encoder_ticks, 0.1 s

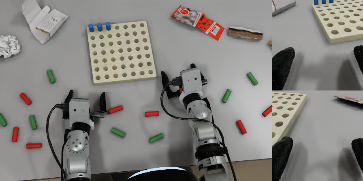R joints -6 -5 -1 19 4 10 7, 389 -134 21, 94 16 -30, 16 -99 -1, 78. L joints 4 4 -4 8 2 8 -8, 346 131 26, 95 -18 -26, -19 -98 -3, 78. Camera 7 31 963, 34 -4 -94, -11 -99 0
1984,1994,2038,2270,2089,2158,2133,78,2093,2097,2008,2139,2069,2136,1960,78

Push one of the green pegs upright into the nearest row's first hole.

1986,1988,2040,2232,2093,2199,2140,38,2094,2104,2013,2126,2060,2141,1949,38
